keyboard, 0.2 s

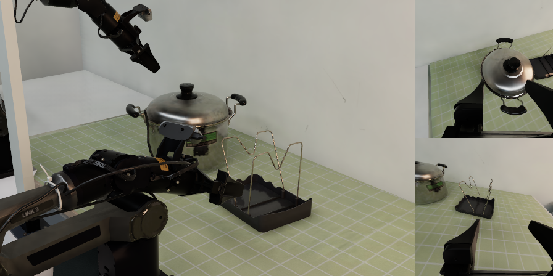R 12 436 922, 69 39 61, 69 -10 -72, 100. L -143 336 1401, 62 76 22, 33 0 -95, 81. Camera 584, 0 36 93, 100 0 0

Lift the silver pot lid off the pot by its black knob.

L> d17 f5 s8 e2 j1 x3
